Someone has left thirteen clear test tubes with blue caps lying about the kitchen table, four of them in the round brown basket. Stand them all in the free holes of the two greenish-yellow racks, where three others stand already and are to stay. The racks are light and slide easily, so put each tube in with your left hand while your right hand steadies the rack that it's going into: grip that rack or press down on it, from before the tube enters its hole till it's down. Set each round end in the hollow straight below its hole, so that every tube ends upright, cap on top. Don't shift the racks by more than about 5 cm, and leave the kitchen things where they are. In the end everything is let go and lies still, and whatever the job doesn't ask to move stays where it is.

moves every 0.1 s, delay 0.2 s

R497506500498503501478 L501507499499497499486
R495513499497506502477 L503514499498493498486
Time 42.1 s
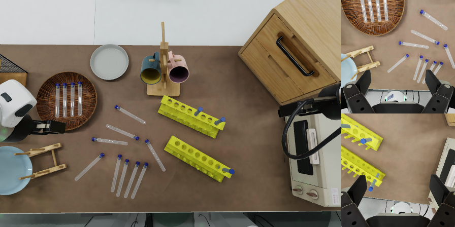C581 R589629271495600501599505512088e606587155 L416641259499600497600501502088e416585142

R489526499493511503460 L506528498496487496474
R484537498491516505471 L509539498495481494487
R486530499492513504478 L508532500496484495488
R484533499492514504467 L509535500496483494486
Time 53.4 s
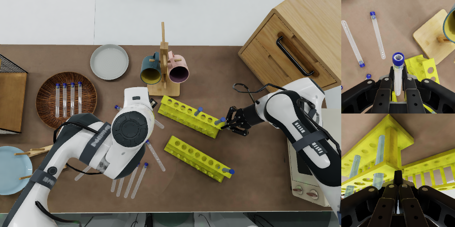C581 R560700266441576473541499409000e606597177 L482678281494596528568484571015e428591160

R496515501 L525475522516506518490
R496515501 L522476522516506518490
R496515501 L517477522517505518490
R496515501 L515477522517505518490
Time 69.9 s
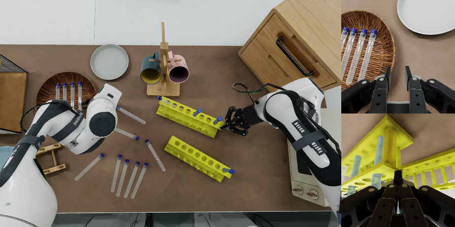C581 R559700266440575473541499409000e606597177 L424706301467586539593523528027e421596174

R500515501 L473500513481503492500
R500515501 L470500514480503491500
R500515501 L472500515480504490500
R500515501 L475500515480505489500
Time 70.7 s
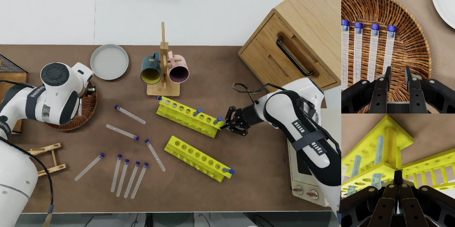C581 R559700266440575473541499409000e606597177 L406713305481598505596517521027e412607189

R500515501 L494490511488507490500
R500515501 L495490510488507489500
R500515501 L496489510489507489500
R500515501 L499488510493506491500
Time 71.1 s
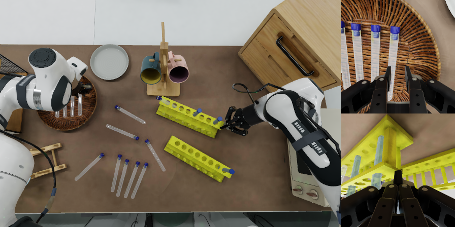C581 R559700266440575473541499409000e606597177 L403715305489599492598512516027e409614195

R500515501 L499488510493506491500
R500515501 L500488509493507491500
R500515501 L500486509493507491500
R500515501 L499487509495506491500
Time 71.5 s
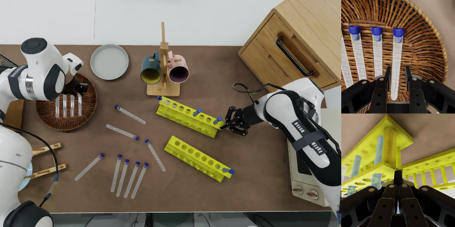C581 R559700266440575473541499409000e606597177 L400716305495598482599508513027e406622201

R500515501 L499487509497505492500
R500515501 L500486508499505493500
R500515501 L502484507500504495500
R500515501 L504483506501504496500
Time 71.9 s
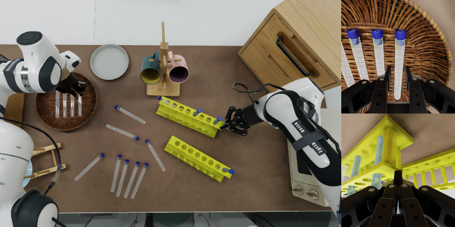C581 R559700266440575473541499409000e606597177 L399718306499597477599504510027e405628204

R500515501 L505482505501504496500
R500515501 L505482504501504496500
R500515501 L505482503501504496500
R500515501 L504484502501503497500
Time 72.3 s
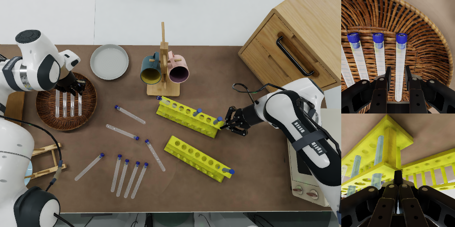C581 R559700266440575473541499409000e606597177 L399717307500597476600503509027e404631205

R500515501 L502489501
R500515501 L500494499
R500515501 L500498498
R500515501 L500500498
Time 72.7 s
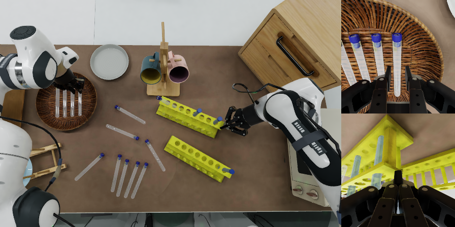C581 R559700266440575473541499409000e606597177 L400713308502597477600500507027e404631205

R500515501 L500500498
R500515501 L501500498
R500515501 L500500498
R500515501
R500515501 L500500498
R500515501
R500515501
R500515501
R500515501
R500515501
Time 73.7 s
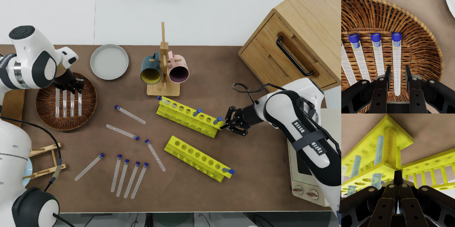C581 R559700266440575473541499409000e606597177 L400713308502597477600500507027e404630205

R500515501
R500515501
R500515501
R500515501
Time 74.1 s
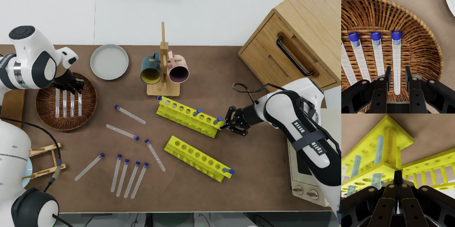C581 R559700266440575473541499409000e606597177 L400713308502597477600500506027e404630205

R500515501
R500515501 L501493501
R500515501 L503486500
R500515501 L509472497
R500515501 L516460493
R500515501 L527451488501498501500
R500515501 L535446485503497501500
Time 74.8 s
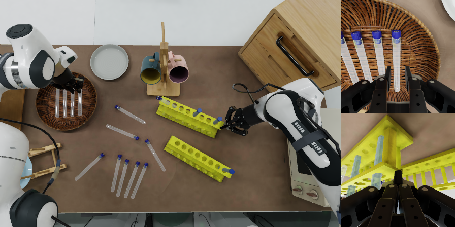C581 R559700266440575473541499409000e606597177 L401708308502598478600500507027e405627203

R500515501 L542448481505495502505
R500515501 L546451477506494502505
R500515501 L549457477508493502506
R500515501 L551463478510492502500
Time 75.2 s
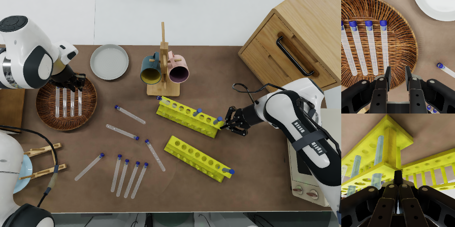C581 R559700266440575473541499409000e606597177 L412692304502598482599500510032e408617197

R500515501 L549471480510492501500
R500515501 L546477481509492501500
R500515501 L539483485508493501500
R500515501 L539487488508492500500
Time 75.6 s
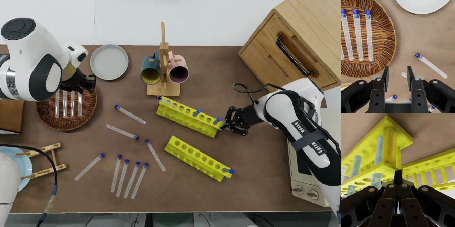C581 R559700266440575473541499409000e606597177 L427681299501600491599500517033e413606187

R500515501 L542489491509492500500
R500515501 L541490493509493500500
R500515501 L544492494509493500500
R500515501 L546493495509492499500
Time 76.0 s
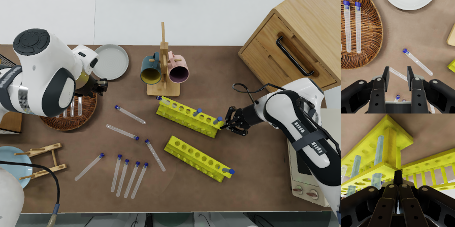C581 R559700266440575473541499409000e606597177 L438677295501600497597500524033e417599179

R500515501 L541494497509492499500
R500515501 L543497498510491499500
R500515501 L544499500510491499500
R500515501 L537500501509492500500
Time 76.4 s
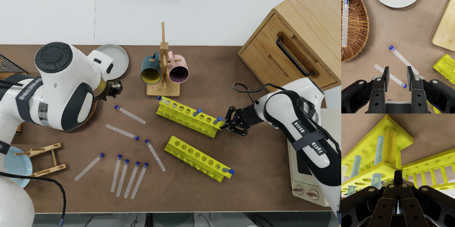C581 R559700266440575473541499409000e606597177 L451675293502600505595497531033e420596174

R500515501 L538502503510491500500
R500515501 L540504505511490501500
R500515501 L530503506509492501500
R500515501 L532505506510491501500
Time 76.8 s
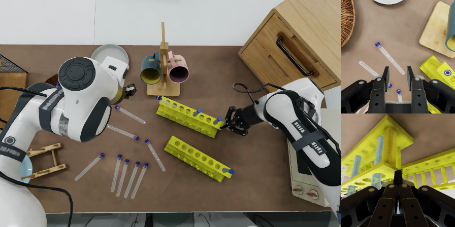C581 R559700266440575473541499409000e606597177 L463676292502599512592493539033e422595171

R500515501 L533506508511490500500
R500515501 L535508510513488500500
R500515501 L537510510514487500500
R500515501 L535510510514486499500
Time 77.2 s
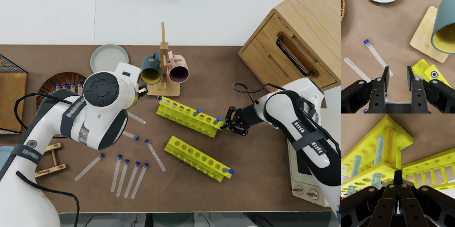C581 R559700266440575473541499409000e606597177 L472679293501598521588490547033e425595170

R500515501 L533511511514485499500
R500515501 L528510513514484498500
R500515501 L526510514514484498500
R500515501 L523510515514483498500
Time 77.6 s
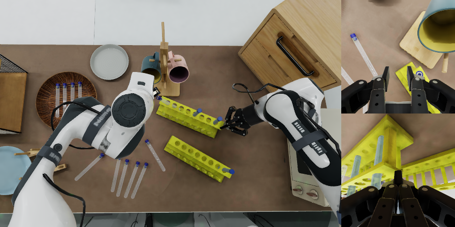C581 R559700266440575473541499409000e606597177 L481683293497595532580483558033e428595169

R500515501 L522510516514483498500
R500515501 L520509515513485498500
R500515501 L519508515512487498500
R500515501 L516506514510490498500
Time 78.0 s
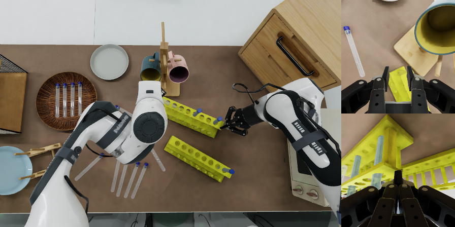C581 R559700266440575473541499409000e606597177 L486686294492591542568475568033e431595169

R500515501 L514505514508493499500
R500515501 L515507512505497499500
R500515501 L516510511504499499500
R500515501 L518512510504500499500
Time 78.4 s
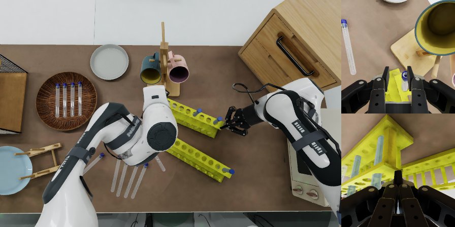C581 R559700266440575473541499409000e606597177 L488688295488588546562470573033e433596170

R500515501 L520514510503500500500
R500515501 L520514509
R500515501 L521517508
R500515501 L523519507
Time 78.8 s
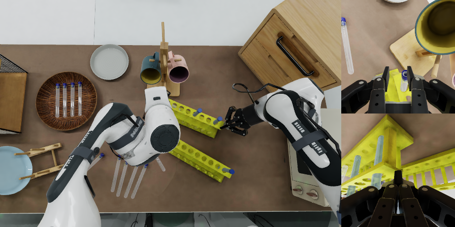C581 R559700266440575473541499409000e606597177 L489688295488587547561469573033e433596170

R500515501 L524521507
R500515501 L526523506
R500515501 L527525505
R500515501 L528526505
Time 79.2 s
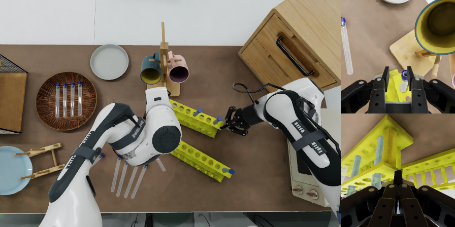C581 R559700266440575473541499409000e606597177 L489689295487587548561469573033e434597170

R500515501 L529527504
R500515501 L529527504
R500515501 L529527504500503498500
R500515501 L529527503500503498500
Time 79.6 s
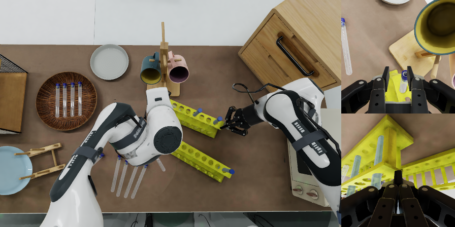C581 R559700266440575473541499409000e606597177 L489689296486586549560468573033e434597170

R500515501 L529526503499503498500
R500515501 L528526503499503498500
R500515501 L528526502499503498500
R500515501 L528526502499503498500
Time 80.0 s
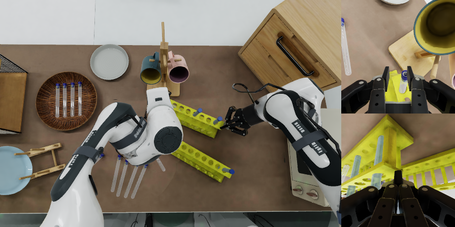C581 R559700266440575473541499409000e606597177 L490689296486586549560468573033e434597171

R500515501 L528526502499503498500
R500515501 L528526502499503498500
R500515501 L528526502499503498500
R500515501 L528526502499503498500
R500515501 L528526502499502498500
R500515501 L528526502499502498500
R500515501 L528525502499503498500
R500515501 L528525502499503498500
R500515501 L528525502499503498500
R500515501 L500500500500500500500
R500515501
R500515501
R500515501
R500515501 L504499501
R500515501 L504499501
R500515501 L504498501
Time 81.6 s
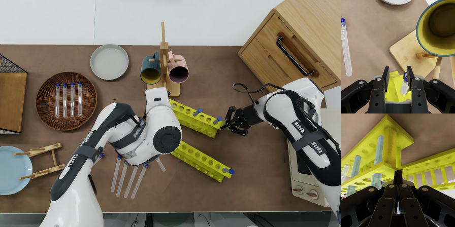C581 R559700266440575473541499409000e606597177 L489690296486586548560468574033e434597171

R500515501 L505496503500501499506
R500515501 L505493506500502499506
R500515501 L506493508500503499505
R500515501 L507493511500504499500
R500515501 L506495511500503499500
R500515501 L505497510
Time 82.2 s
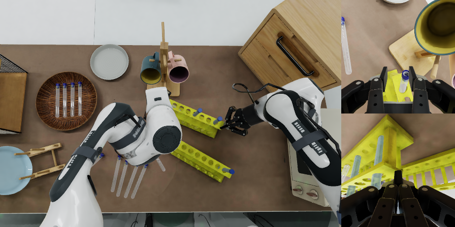C581 R559700266440575473541499409000e606597177 L490688296487587548560468573039e434597170

R500515501 L504499509
R500515501 L503500509
R500515501 L503500509
R500515501 L503501508
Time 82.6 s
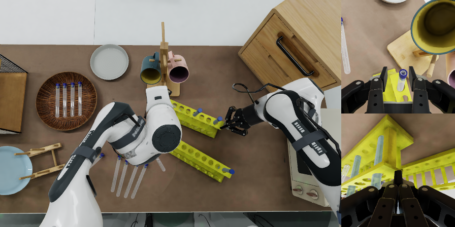C581 R559700266440575473541499409000e606597177 L490688296488587548560468573039e434597171

R500515501 L502502507
R500515501 L501502505
R500515501 L500502503
R500515501
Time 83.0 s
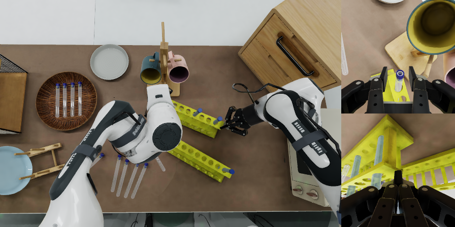C581 R559700266440575473541499409000e606597177 L491688298489587549561468572039e434597171

R500515501
R500515501
R500515501 L501499498
R500515501 L501499498
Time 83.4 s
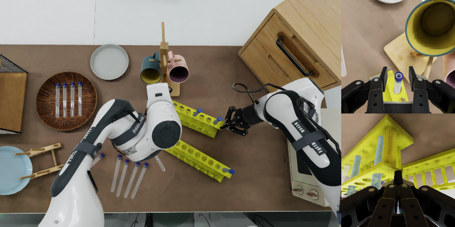C581 R559700266440575473541499409000e606597177 L491688299489587549561467572039e435598172

R500515501 L500499498
R500515501
R500515501
R500515501
R500515501
R500515501 L499502497
R500515501 L500504496
R500515501 L502509495
R500515501 L505513494
R500515501 L507516494
R500515501 L509517496
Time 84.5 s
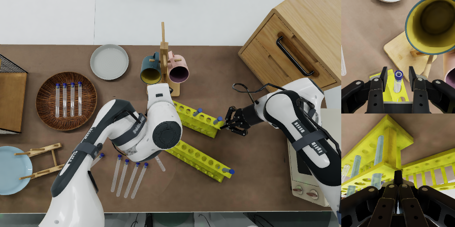C581 R559700266440575473541499409000e606597177 L492689298489587548562468572039e435598172

R500515501 L508515497
R500515501 L508513498
R500515501 L507512499
R500515501 L507511499
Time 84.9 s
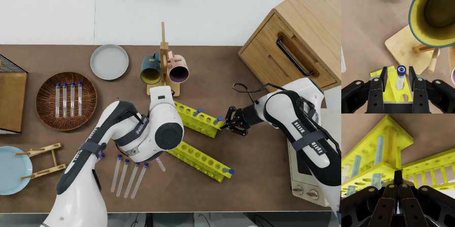C581 R559700266440575473541499409000e606597177 L494692297490588547562469572039e435599173

R500515501 L507511500502499501494
R500515501 L507511500502499501494
R500515501 L506510500502499501495
R500515501 L505507501502498501500
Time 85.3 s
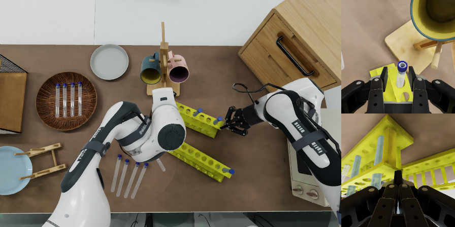C581 R559700266440575473541499409000e606597177 L495695296490588547562469572033e436599174

R500515501 L503505502503498501500
R500515501 L502503503503498501500
R500515501 L501502503503499501500
R500515501 L501503503
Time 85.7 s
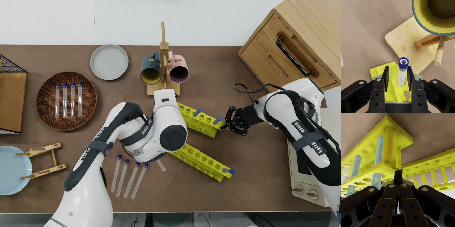C581 R559700266440575473541499409000e606597177 L496696295490588547562469572033e437600174

R500515501 L501503503
R500515501 L501502502
R500515501 L500501502
R500515501
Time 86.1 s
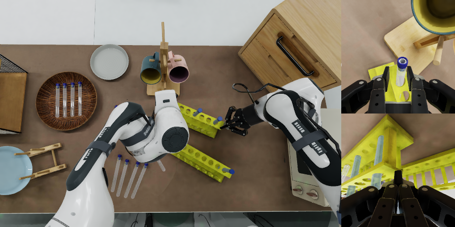C581 R559700266440575473541499409000e606597177 L497697296489587548562468572033e437600174

R500515501 L499499501
R500515501
R500515501
R500515501
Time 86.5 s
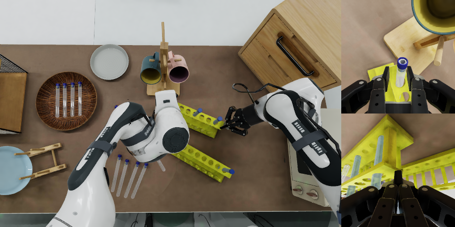C581 R559700266440575473541499409000e606597177 L496697296489587549562468572033e437600174

R500515501
R500515501 L500499500500500500468
R500515501 L500498500500500500468
R500515501 L500499500500500500470
R500515501 L498500499499500501486
R500515501 L498500499499500501486
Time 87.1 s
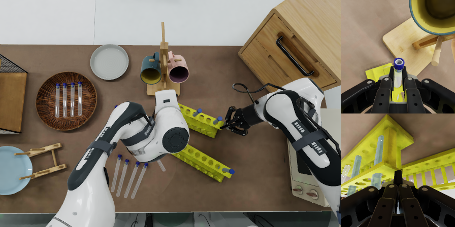C581 R559699266440575473541499409000e606597177 L497696296489586549562467571015e437600174

R500515501 L498500499499500501486
R500515501 L498498500500499503490
R500515501 L498496500501499505490
R500515501 L497493501501498508490
R500515501 L496491503502498509490
R500515501 L497488504503498511490
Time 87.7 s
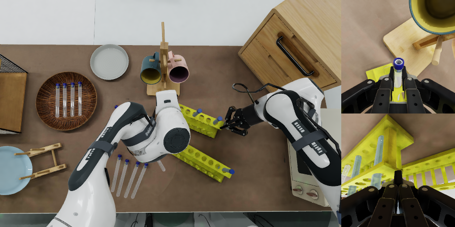C581 R559699266440575473541499409000e606597177 L496696296487586549563469571015e438600174

R500515501 L497486505504498513490
R500515501 L498486505504498515490
R500515501 L499487505504498516490
R500515500 L501488504505499517490
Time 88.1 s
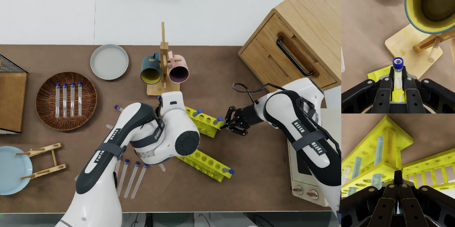C581 R559699267440575473541499409000e606597177 L496694296477583551566474571015e441601174

R500515500 L502490503505499518490
R500515500 L503492502505499518490
R500515500 L504493502504499518490
R500515500 L505495501503499519490
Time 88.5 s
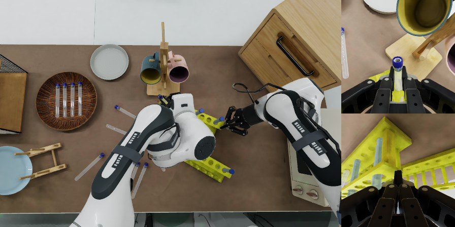C581 R559699267440575473541500409000e606597177 L497690296465575556569480570015e445603174

R500515500 L506496501503500519490
R500515500 L507497500503500519490
R499516500 L508499499502501519490
R499516500 L508501498502500518490
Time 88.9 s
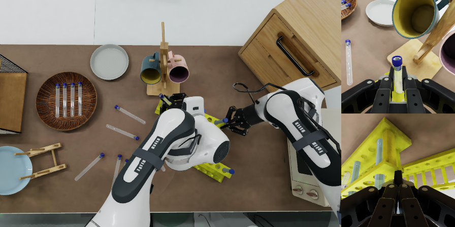C581 R559699267440575473540500409000e606597177 L498688296453566559571489570016e451607175

R499516500 L509503498501501516490
R499516500 L509504497500501513490
R499516500 L509505496499501510490
R498516500 L508506495498502508490
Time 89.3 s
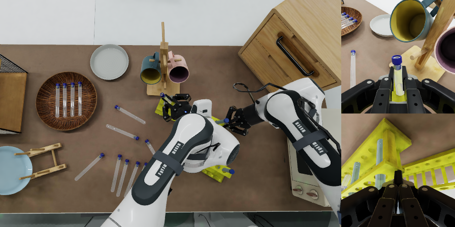C581 R559699267440575473540500408000e606597177 L499686297444556561571495570016e455611176

R498516500 L508506495497502506490
R498516500 L508507495497502504490
R498516500 L508507495496502504490
R498516500 L508507495496502504490
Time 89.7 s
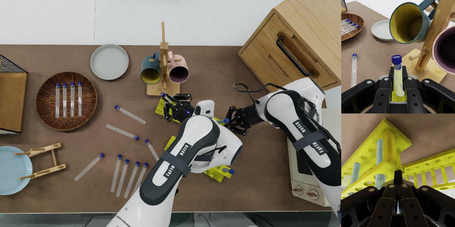C581 R559699267440575473540500408000e606597177 L499686297441553561571497571016e457612176

R498516500 L507507495496503503490
R498516500 L507507495497502502490
R498516500 L507507494497502501490
R498516500 L507507494497502501490
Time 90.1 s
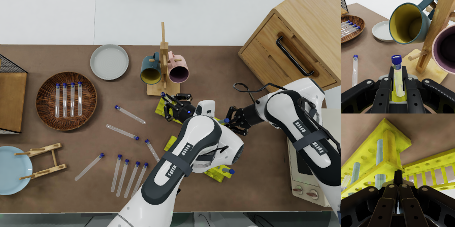C581 R559699267440575473540500408000e606597177 L499686297440553561571499571016e458613176

R498516500 L507507494497502501490
R498516500 L507507494497502501490
R498516500 L507507494497502501490
R498516500 L507507494497502501490
R497516500 L505505496500500499490
R497516500 L502504497503498496490
R496516500 L499502498505497494490
R495516501 L497501499508496492490
R496516501 L497501499507497493490
R495516501 L496500500507499494490
R495515502 L494500501506501495490
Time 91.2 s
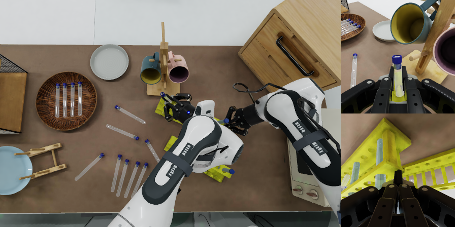C581 R559699267440575473541500409000e606597177 L499686297440552561568494573015e458613176

R494515502 L492500502506503495490
R494515502 L490500501506504496490
R493516502 L489499500506504496490
R493516502 L488498498506504497490
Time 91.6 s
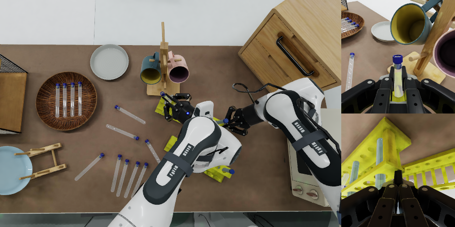C581 R558699267440575473541500409000e606597177 L499687298442550564569490571015e458613176

R494516502 L488497497504503497490
R494515502 L489496497503502497490
R495515502 L489495497502501497490
R495515502 L490494497502501497490
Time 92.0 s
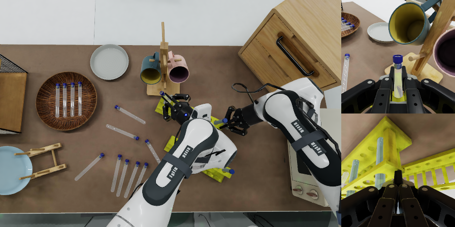C581 R558699267440575473541500409000e606597177 L498688299444548567571487569015e457612175

R495515502 L490494497502501497490
R495515502 L490494497
R495515502 L490494497
R496516502 L491495498
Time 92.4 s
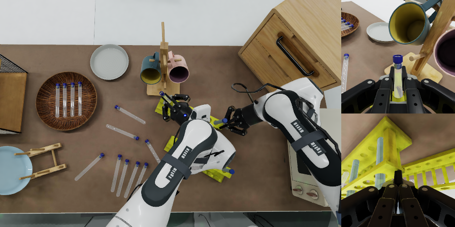C581 R558699267440575473541500409000e606597177 L498688298445548568572486568015e456610174

R497515502 L494496499
R498515502 L496499500
R500500500500500500500 L500500500
L500500500
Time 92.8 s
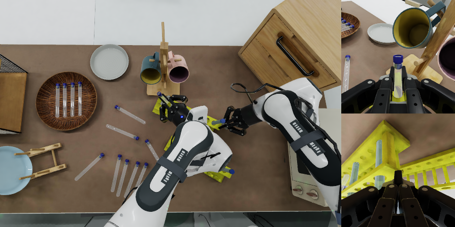C581 R557700267440575473541500409000e605597177 L495686297446548569572484568014e454608173

hold
hold
hold
L502501502
